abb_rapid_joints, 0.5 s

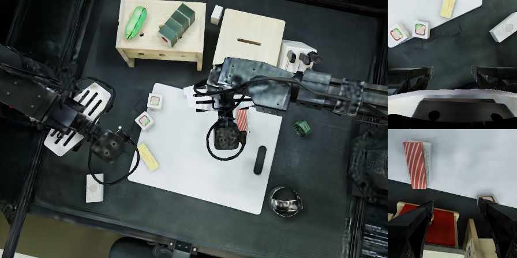R joints -6 23 -4 0 71 -110, 52 -13 93, 1 -1 -100, -25 97 -1, 61. L joints -17 -20 42 0 67 7, -62 258 122, -1 1 -100, -91 42 1, 63. Camera -106 13 721, 13 3 -99, 21 -98 0
T_ROB_R: MoveAbsJ [-6.2,23.4,-4.4,-0.3,70.8,-109.9], vmax, fine, tool0;
T_ROB_R: g_MoveTo 61.1;
T_ROB_L: MoveAbsJ [-17.2,-19.5,42.2,0.3,66.5,6.8], vmax, fine, tool0;
T_ROB_L: g_MoveTo 63.4;

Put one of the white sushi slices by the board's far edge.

T_ROB_R: MoveAbsJ [-8.7,40.4,-30.7,-0.2,79.4,-116.1], vmax, fine, tool0;
T_ROB_R: g_MoveTo 62.0;
